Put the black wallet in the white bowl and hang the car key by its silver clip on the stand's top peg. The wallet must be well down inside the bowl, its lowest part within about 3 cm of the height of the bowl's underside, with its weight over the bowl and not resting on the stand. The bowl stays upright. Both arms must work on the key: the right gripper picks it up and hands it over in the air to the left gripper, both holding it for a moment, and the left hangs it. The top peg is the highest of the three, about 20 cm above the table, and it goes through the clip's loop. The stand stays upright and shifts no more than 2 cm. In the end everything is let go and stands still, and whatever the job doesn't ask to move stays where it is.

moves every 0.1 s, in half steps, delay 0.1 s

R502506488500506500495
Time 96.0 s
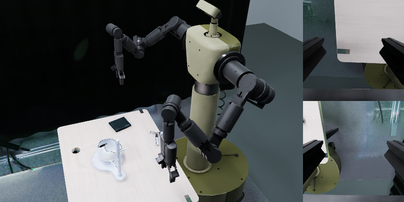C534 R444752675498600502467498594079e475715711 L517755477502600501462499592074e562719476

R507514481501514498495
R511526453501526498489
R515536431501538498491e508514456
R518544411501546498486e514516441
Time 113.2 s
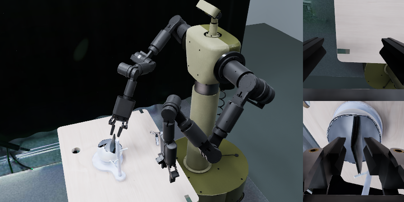C534 R448761553468588466594535501026e494705647 L517755477502600501462499592074e562719476

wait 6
R503492503
R507486505
R515472512500498500500
R521460518503496499500
R543464529506484496507
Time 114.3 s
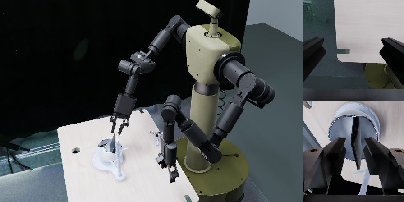C534 R451756556469589467594534503026e493706649 L517755477502600501462499592074e562719476

R565468537509472493507
R586484549516458491515
R604494554521446491512
R609502556523442489519e479492516
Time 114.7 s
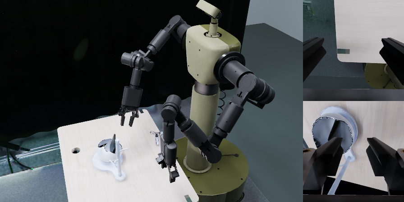C534 R472752567486595471588525541043e490706652 L517755477502600501462499592074e562719476

R609506556522442491513e484488509
R601520555521446495514
R598534552520450497508
R593554548520456499506
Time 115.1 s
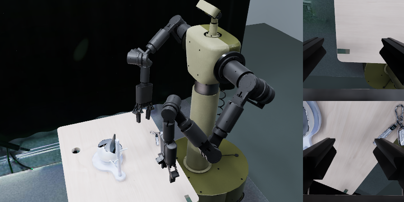C534 R490756577498598482568515572057e490707653 L517755477502600501462499592074e562719476

R588568544517462500500
R586574543516464502500
R585574542515464501500
R570572535513468500500
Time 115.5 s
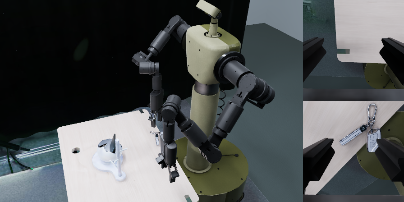C534 R509771587500600494545505589058e494713654 L517755477502600501462499592074e562719476

R557572530511474500500
R536562518506486500500
R518554509504494501500
R507536505e500506506
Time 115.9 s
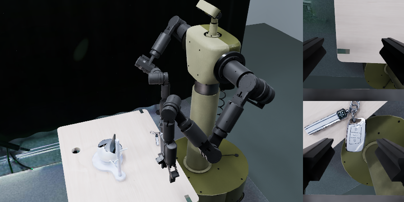C534 R518785591500600499533501594058e498718656 L517755477502600501462499592074e562719476

R504522501e494500504
R500510500
hold
hold
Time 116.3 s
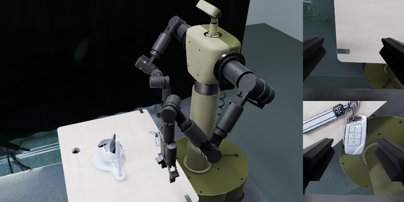C534 R518787591500600499533501594058e499718656 L517755477502600501462499592074e562719476

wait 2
R498504499500502500500
R497508501500506500500
R499516504500508500500
R499522504500508500500
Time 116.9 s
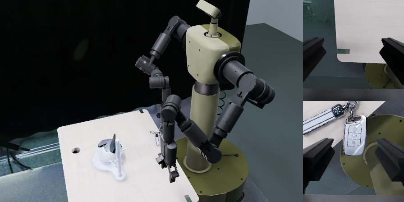C534 R518789591500600499536501593058e499719657 L517755477502600501462499592074e562719476

R497524501500506500500
R498524499
R499518502
R499512502
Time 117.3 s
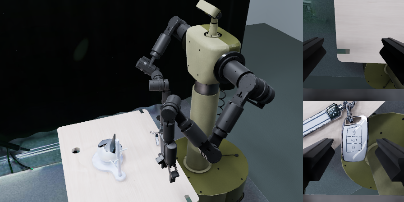C534 R518793591500600499539501592058e500721658 L517755477502600501462499592074e562719476

R500506500500502500492
R500502500500502500492
R500500500500500500485
R500500500500500500485
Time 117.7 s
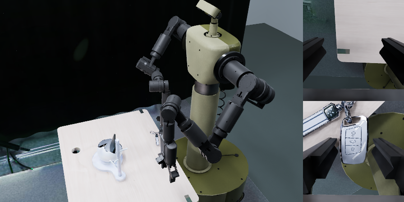C534 R518794591500600499539501592044e500721658 L517755477502600501462499592074e562719476

R500500500500500500485
R500500500500500500485
R500500500500500500492
R500500500500500500492
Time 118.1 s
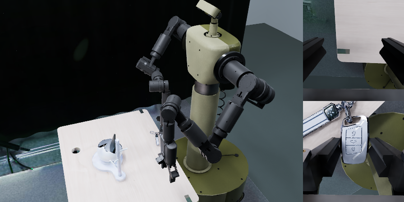C534 R518794591500600499539501592041e500721658 L517755477502600501462499592074e562719476

R500500500500500500492
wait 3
R500490500
R500478500
R492460499500490500490 L492498510502506505500
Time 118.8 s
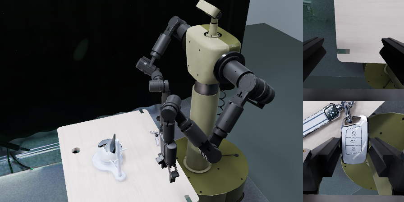C534 R517793592500600499540501592041e499720658 L517755477502600501462499592074e562719475

R488446498500482500490 L482496519504512508500e509492482
R475442497500464500490 L462490539507524515488e510492480
R467446498500446500490 L448486553510534525488
R457450495500436500490 L438482569512542530476
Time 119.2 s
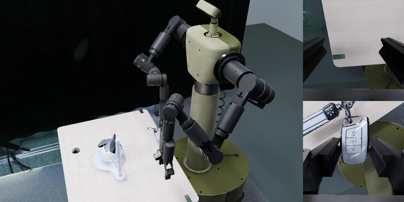C534 R512780591501600499506501600041e492712656 L507752487488599508483490598061e563719474

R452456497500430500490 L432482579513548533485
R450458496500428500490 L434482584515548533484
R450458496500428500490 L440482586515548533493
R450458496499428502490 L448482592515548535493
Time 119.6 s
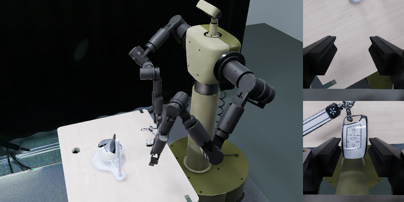C534 R503772590501600500457500590026e485703656 L495749502472593524519481596044e565722476

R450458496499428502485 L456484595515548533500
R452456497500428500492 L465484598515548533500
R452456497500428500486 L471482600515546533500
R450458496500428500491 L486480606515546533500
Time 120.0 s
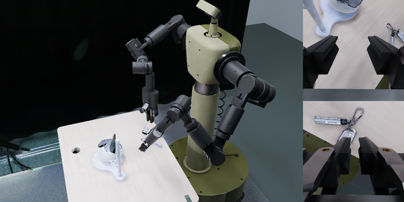C534 R493763590500600500415500552013e479692657 L487745523462580546558482580043e568726480

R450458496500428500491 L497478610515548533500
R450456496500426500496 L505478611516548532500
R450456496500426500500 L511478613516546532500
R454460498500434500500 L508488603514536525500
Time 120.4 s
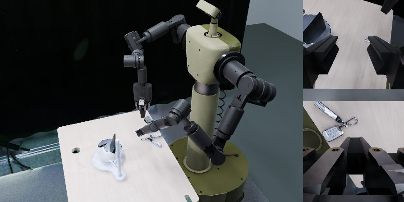C534 R482754589500600500400500496000e476683657 L487740546464564568585494552043e569731486

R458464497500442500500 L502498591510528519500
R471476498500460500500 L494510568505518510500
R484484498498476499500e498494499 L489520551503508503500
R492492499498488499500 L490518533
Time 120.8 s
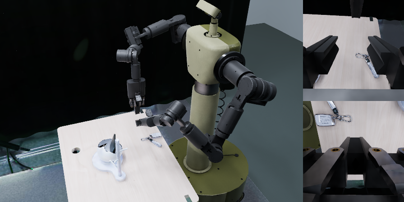C534 R476749588501600499407500463000e474677657 L486742563469558576592499538043e569734492

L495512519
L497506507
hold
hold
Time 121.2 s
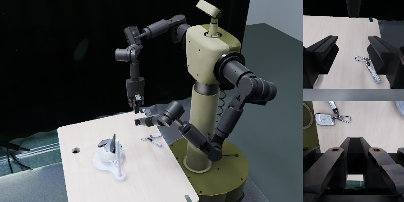C534 R476748588501600499407500463000e474678657 L486743564469557576592499538043e569735494

hold
R508506501500512500514 L503498493
R515514501500522500510 L506496485
R528530500500540500537 L512494468
R539542500500558500528 L517492455
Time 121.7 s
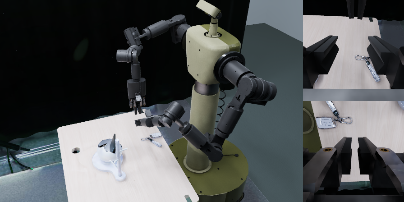C534 R479752589500600499402500482017e475681657 L487743561469557576592499538043e570735492

R549552501500570500539 L518492451
R555556501500578500524 L518492451
R558558500501580498518 L514494463
R558558500501580498506 L511498476
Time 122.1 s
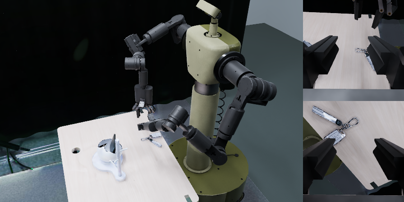C534 R489763589500600499409501541057e479692657 L491741551469557576592499539043e573734487

R558560500500582500500 L505500491
R558560500500582500500 L501500498
R549560499500566500500
R540562500500554500500e540560500
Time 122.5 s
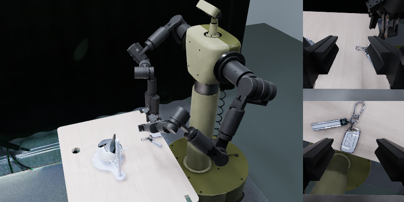C534 R501777589500600500452500588058e486705657 L491741550469557576592499539043e574734486

R525556501500534500500e533548504
R515552499501516498500
R507536498500506500500
R504522501
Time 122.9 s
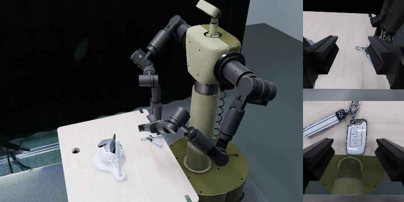C534 R504786589500600500463500593058e490711657 L491741550469557576592499539043e574734486

R500510500
hold
hold
hold
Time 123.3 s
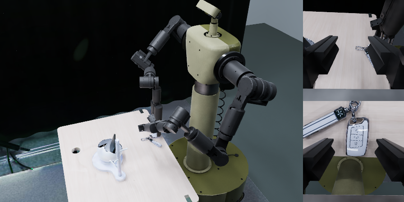C534 R504787589500600499463501593058e491713658 L491741550469557576592499539043e574734486

R499502502
R499506502500502500500
R499514504500504500500
R498520506500504500500
R500524506
R501524503500502500500
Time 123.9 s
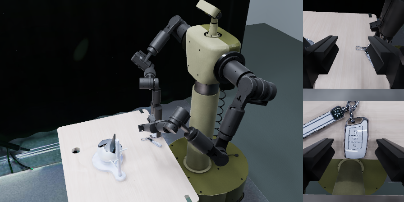C534 R504791590500600499464501593058e491714658 L491741550469557576592499539043e574734486

R500518500
R500512500
R500506500500500500492
R500502500500500500492
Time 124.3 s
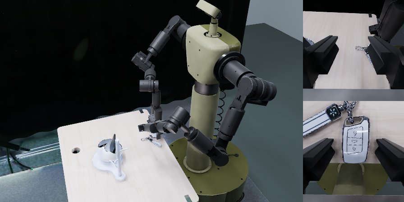C534 R504794590500600499465501594057e492715659 L491741550469557576592499539043e574734486

R500500500500500500485
R500500500500500500485
R500500500500500500485
R500500500500500500485
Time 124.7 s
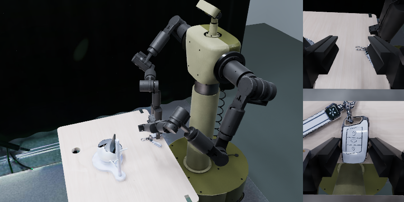C534 R504794590500600499465501594041e492715659 L491741550469557576592499539043e574734486

R500500500500500500492
R500500500500500500492
R500500500500500500492
hold
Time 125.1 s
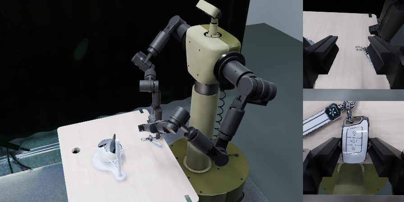C534 R504794590500600499465501594041e492715659 L491741550469557576592499539043e574734486

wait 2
R500490500
R500480500
R494460500500494500490
R490446498500486500490
R479438499500468500490
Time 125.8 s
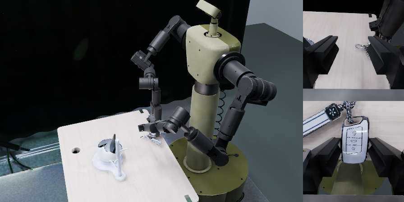C534 R503787590500600499460500592041e489711658 L491741550469557576592499539043e574734486

R471434498500454500490
R461436496500442500490
R456442496500432500490
R454444498500432500490
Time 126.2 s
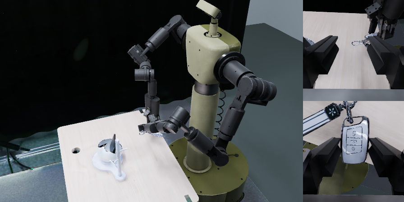C534 R496773589500600499424500565041e483701657 L491741550469557576592499539043e574734486

R454442498500432500490
R454442498500432500490
R454442498500432500490
R452442497500430500490 L497502507
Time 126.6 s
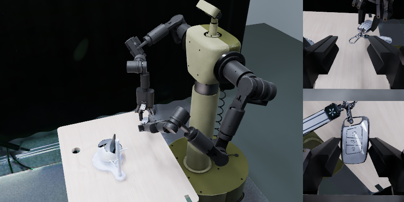C534 R485760589500600499400500509041e478689657 L491741550469557576592499538043e573734486

R453442495500430500490 L494502515
R459448495500440500490 L488504532
R465452497500446500490 L483508545
R475466499500462500490 L482508549
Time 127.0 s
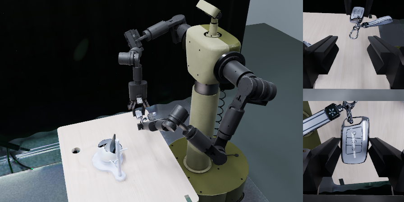C534 R477751588500600500406500467041e475681657 L489742556469557576592500538043e571734489

R485480499500480500490 L482508549
R494492500500490500490 L486506537
L491504524
L496502511
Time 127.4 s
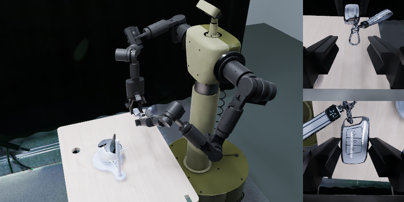C534 R475748588500600500409499458041e475677657 L486743564469557576592500538043e569735494

hold
hold
hold
L499506502502498501500
L500512504
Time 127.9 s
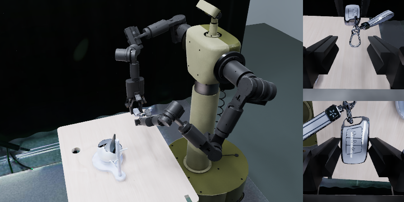C534 R475748588500600500409500458041e475677657 L486745565468557576592499539043e570736495

L500520511500496500495
L500526517500494500506
L496526522
L491522524500498500506
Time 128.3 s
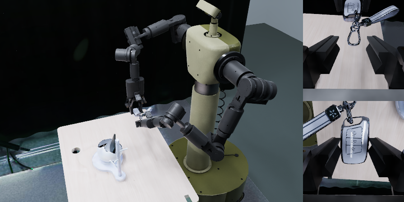C534 R475748588500600500409500458041e475677657 L486749568466557575591499542040e572738498

L493514519
L496508511
L499504504500500500506
hold
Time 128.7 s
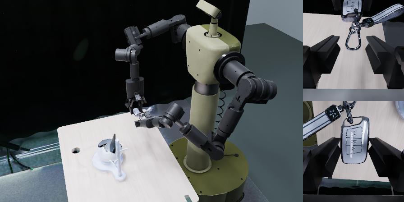C534 R475748588500600500409500458041e475677657 L484751570466557575591499542038e573739500

hold
L500500500500500500506
hold
hold
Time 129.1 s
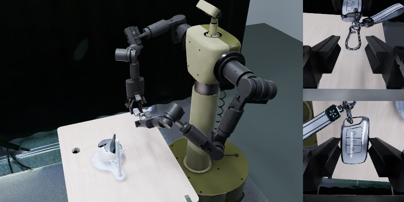C534 R475748588500600500409500458041e475677657 L484751570466557575591499542036e573739500

L500500500500500500506
hold
hold
L500500500500500500506
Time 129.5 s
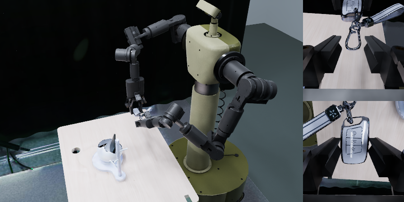C534 R475748588500600500409500458041e475677657 L484751570466557575591499542034e573739500

hold
L500500500500500500505
hold
L499500502500500500505
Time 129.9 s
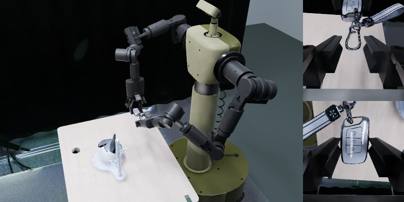C534 R475748588500600500409500458041e475677657 L484751570466557575591499542031e573739500

hold
L500500500500500500505
hold
L500500500500500500505
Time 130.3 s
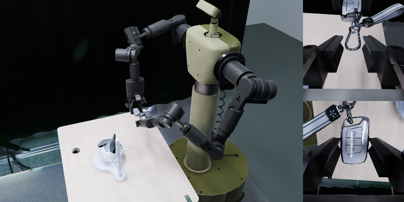C534 R475748588500600500409500458041e475677657 L484751570466557575591499542028e573739500

hold
L500500500500500500505
hold
L500500500500500500505
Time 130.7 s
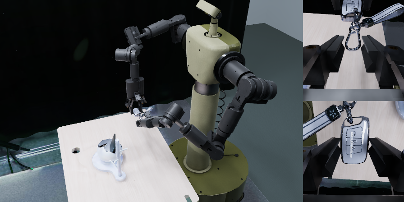C534 R475748588500600500409500458041e475677657 L484751570466557575591499542024e573739500

hold
L500500500500500500505
hold
L500500500500500500505
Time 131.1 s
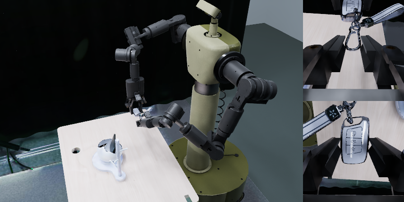C534 R475748588500600500409500458041e475677657 L484751570466557575591499542021e573739500

hold
L500500500500500500505
hold
hold
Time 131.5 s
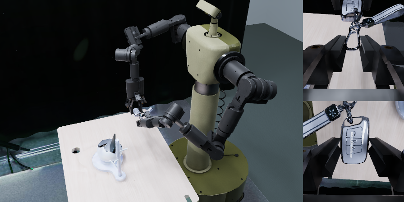C534 R475748588500600500409500458041e475677657 L484751570466557575591499542020e573739500

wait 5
L500500500500500500490
hold
hold
hold
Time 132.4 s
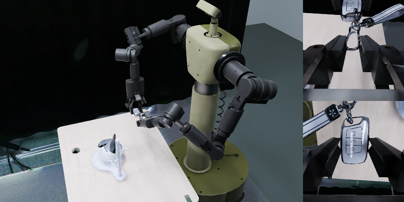C534 R475748588500600500409500458041e475677657 L484751570466557575591499542019e573739500

hold
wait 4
R500500500500500500517
R500500500500500500517
R500500500500500500514
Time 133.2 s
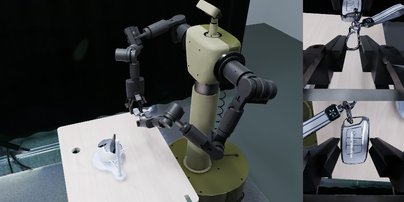C534 R475748588500600500409500458053e475677657 L484751570466557575591499542019e573739500

hold
hold
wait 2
R500492500
R500484500
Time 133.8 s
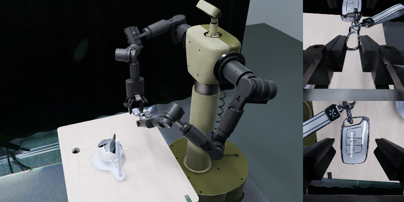C534 R475747588500600499409499458056e475676657 L484751570466557575591499542019e573739500

R499470502 L502498494501496496490
R498460506 L507496488503494493490
R490460520 L512492473503486486490
R483464534 L517488461503480480490
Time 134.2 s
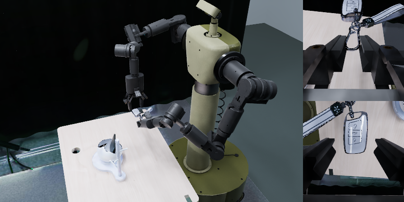C534 R474741590500600500409500458056e473674659 L486750568465558574588492547019e573739500

R473478556 L515484454505474474490
R465490570 L512482451507468471490
R462500580 L496480449510458463490
R463504582 L482474451514448458490
